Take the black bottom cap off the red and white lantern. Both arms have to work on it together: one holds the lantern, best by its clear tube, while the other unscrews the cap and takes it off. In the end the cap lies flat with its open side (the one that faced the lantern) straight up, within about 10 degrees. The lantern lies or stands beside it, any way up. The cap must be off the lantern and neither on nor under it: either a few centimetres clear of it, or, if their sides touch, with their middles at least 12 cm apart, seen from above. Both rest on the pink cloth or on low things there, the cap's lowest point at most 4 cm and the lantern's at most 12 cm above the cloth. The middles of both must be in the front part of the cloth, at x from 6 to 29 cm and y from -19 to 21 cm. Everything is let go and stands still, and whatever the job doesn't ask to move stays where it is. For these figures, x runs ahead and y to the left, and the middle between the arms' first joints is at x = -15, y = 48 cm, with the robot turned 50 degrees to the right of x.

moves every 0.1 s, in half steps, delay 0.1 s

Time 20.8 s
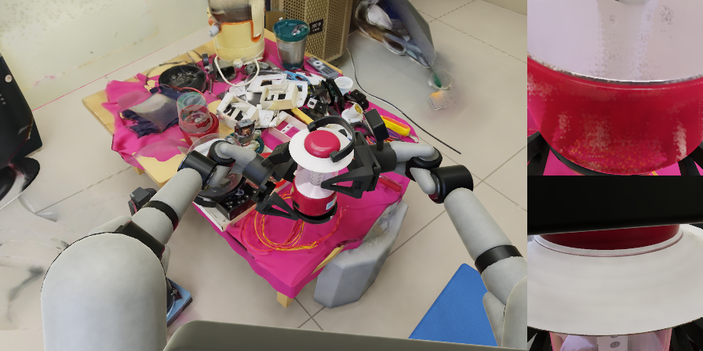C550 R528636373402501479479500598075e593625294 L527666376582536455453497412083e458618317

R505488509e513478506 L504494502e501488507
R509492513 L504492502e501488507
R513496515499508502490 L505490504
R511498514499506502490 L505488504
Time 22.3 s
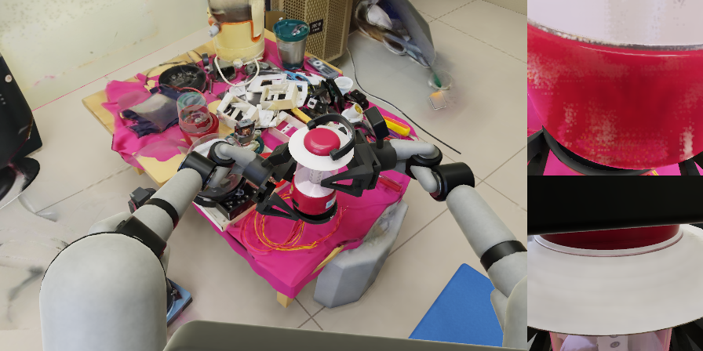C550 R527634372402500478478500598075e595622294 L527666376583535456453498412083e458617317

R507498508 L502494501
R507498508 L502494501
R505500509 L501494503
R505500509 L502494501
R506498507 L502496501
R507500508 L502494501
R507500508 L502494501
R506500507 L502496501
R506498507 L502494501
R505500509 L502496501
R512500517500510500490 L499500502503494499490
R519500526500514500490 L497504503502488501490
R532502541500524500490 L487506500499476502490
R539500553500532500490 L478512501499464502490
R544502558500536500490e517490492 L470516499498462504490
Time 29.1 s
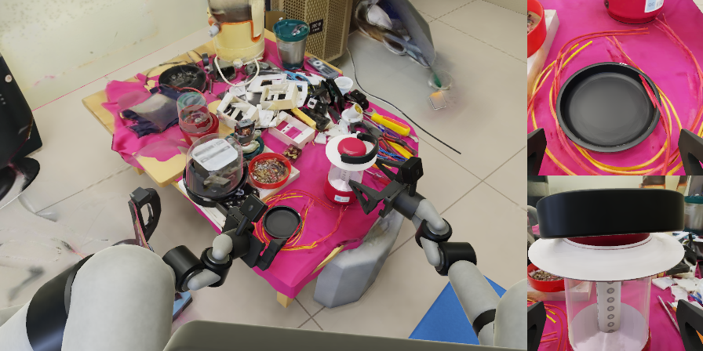C550 R560667399431498572572499569089e592637280 L508686374565545561569500428089e427624287

R529480465 L482448492
R533456462 L484424492e466458489
R526470472 L488440501e477474492
R517502488 L489478504
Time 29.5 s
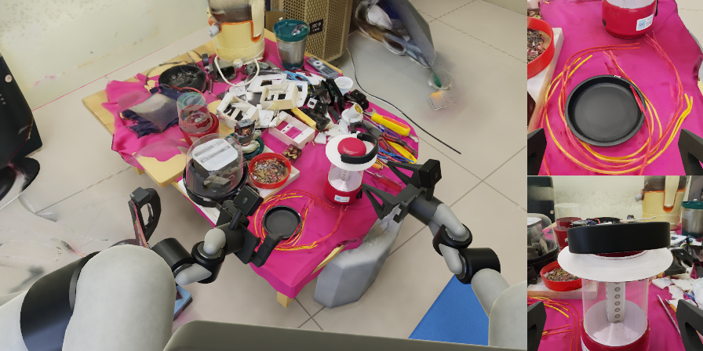C550 R566660392430498572572498570089e599635273 L506675372565545561569500427089e422617285

R503518495 L494510495
R498516495 L495508497
R498514495 L495502502
R498514495 L495502502
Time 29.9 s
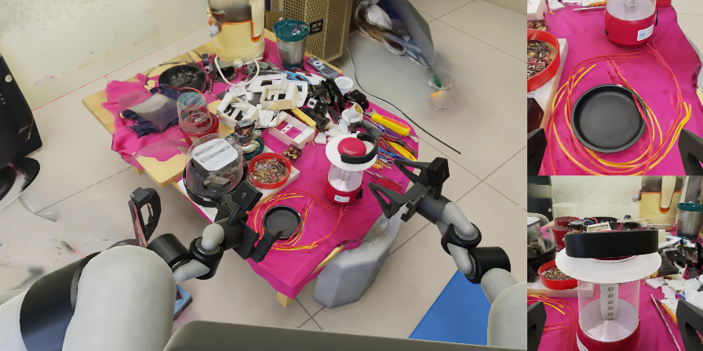C550 R567659392431499572572497569089e601633272 L506673372565544561568500427089e421616285

R499510497 L495502502
R501506498 L494502504
R499506497 L495502502
R499506497 L495502502
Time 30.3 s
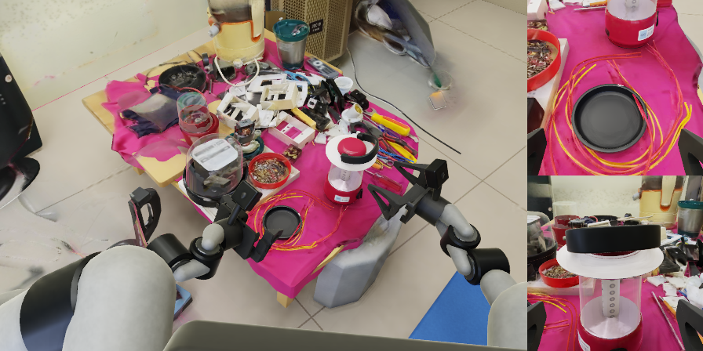C550 R567660391431499572572498569089e601634271 L506673372565544562569500427089e421616285

R501506498 L497502503
R501508498 L497502503
R499508497 L495502502
R499506497 L497500503
R499506497 L497500503
R499506497 L497500503
R501508498 L497500503
R501508498 L497500503
R498506499
R499506497
R499506497
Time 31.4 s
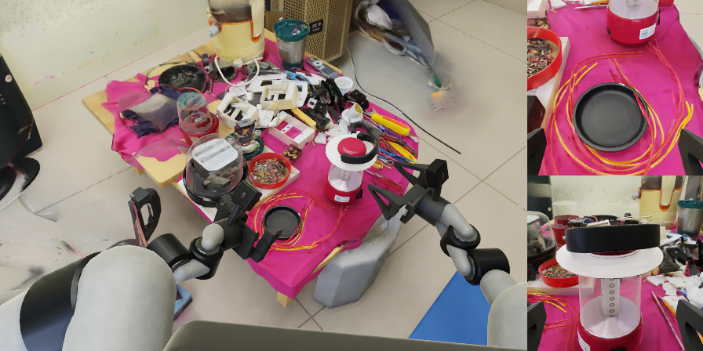C550 R567660391431500572572498569089e601634271 L506674372564545562569500428089e421616285

R499506497
R500504500
R500504500
hold
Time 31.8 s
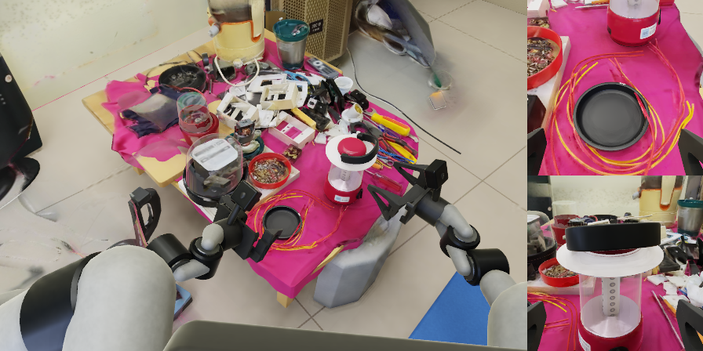C550 R567661391431500572572498569089e601634271 L505674372564545562569500428089e421616285

hold
hold
hold
hold
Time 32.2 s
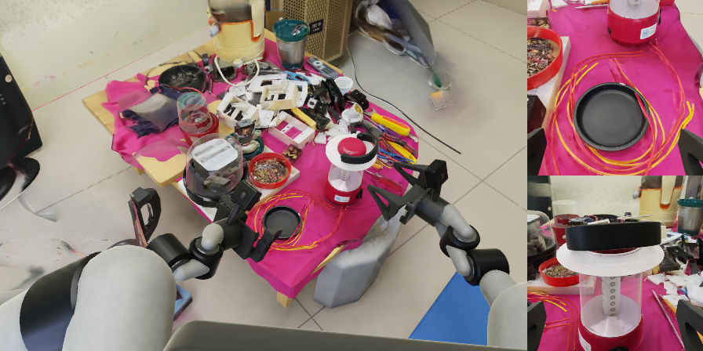C550 R567661391431500572572499569089e601634271 L505674372564545562569500428089e421616285

hold
hold
hold
hold
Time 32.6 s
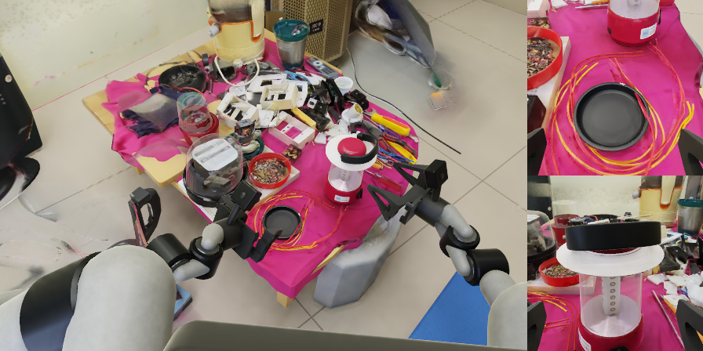C550 R567661391431500573572499569089e601634271 L505674372564545562569500428089e421616285

done
